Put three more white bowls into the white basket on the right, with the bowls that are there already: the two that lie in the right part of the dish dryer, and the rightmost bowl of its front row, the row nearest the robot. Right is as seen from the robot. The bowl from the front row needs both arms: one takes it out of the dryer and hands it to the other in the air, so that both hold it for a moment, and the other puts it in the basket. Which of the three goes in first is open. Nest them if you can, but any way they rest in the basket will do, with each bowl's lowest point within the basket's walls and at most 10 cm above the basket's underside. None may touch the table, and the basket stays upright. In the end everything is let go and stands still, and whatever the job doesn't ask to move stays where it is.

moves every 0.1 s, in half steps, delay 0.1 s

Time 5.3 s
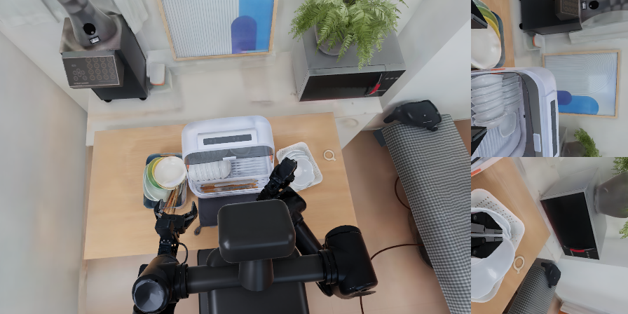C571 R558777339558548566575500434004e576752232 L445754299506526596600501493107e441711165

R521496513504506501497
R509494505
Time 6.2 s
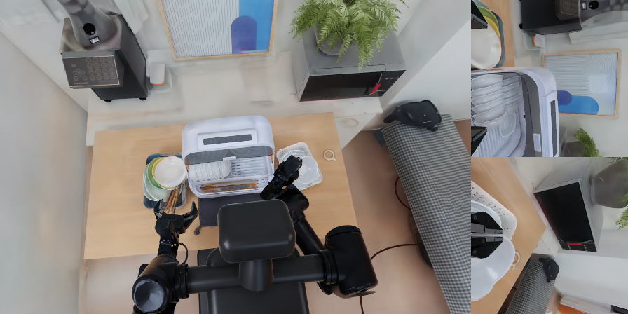C571 R560777340559547566574500433004e576752232 L445754299506526596600501493107e441711165

hold
hold
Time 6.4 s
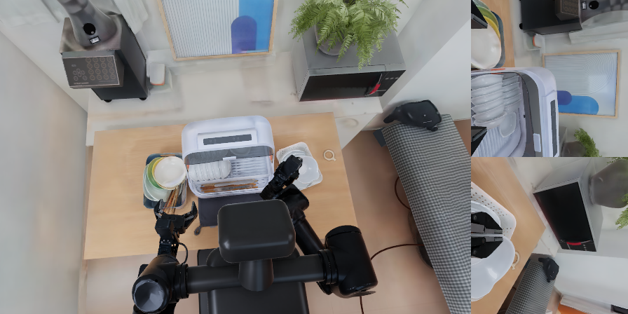C571 R560777340559546566574501433004e576752232 L445754299506526596600501493107e441711165

hold
R500514500502502500497
R500530502
R498558502500504502497
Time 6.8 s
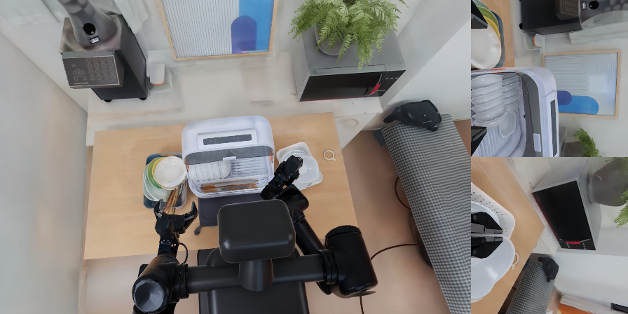C571 R561779340560546566573502432004e575752232 L445754299506526596600501493107e441711165

R496576501500506502497
R496576501498504502497
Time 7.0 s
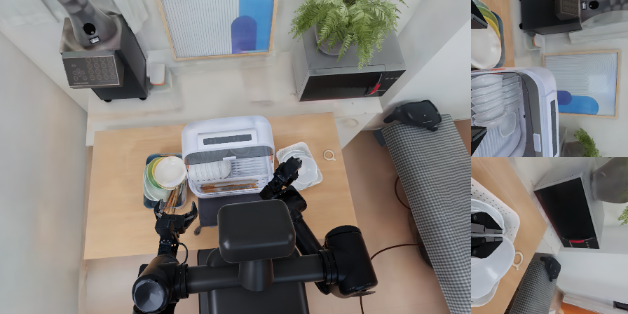C571 R561786341561546564571503430004e573753232 L445754299506526596600501493107e441711165

R496566501498502502497e497502520
R498546502e507502521
